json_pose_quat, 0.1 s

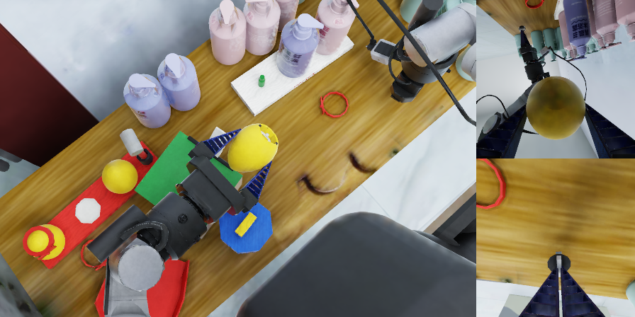R 193 -540 53, -1 -1 -100, 17 -99 0, 5. L 297 -149 292, 8 -96 -27, 98 3 19, 76. Camera 173 -1 1135, 15 -14 -98, -68 -73 0
{"right": {"position": [0.193, -0.540, 0.053], "rotation": [0.002, 0.996, 0.086, -0.004], "gripper": 0.005}, "left": {"position": [0.297, -0.149, 0.292], "rotation": [0.481, 0.595, 0.531, -0.364], "gripper": 0.076}}

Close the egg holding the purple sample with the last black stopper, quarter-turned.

{"right": {"position": [0.193, -0.540, 0.096], "rotation": [0.002, 0.996, 0.090, -0.002], "gripper": 0.000}, "left": {"position": [0.298, -0.149, 0.292], "gripper": 0.061}}
